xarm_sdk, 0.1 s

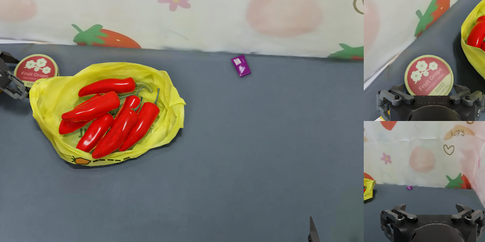R 302 -217 129, 96 13 -26, 13 -99 1, 103. L 610 433 22, 30 -37 -88, -77 -64 0, 103. Camera 122 59 934, 40 2 -92, 5 -100 0
right.set_servo_cartesian([302.3, -216.9, 128.9, 178.4, -74.9, 9.2])
right.set_gripper_position(850)
left.set_servo_cartesian([610.3, 433.1, 22.3, 179.9, -28.3, -50.4])
left.set_gripper_position(850)

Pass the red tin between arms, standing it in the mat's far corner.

left.set_servo_cartesian([613.5, 428.2, 8.6, 179.8, -28.1, -50.3])
left.set_gripper_position(834)
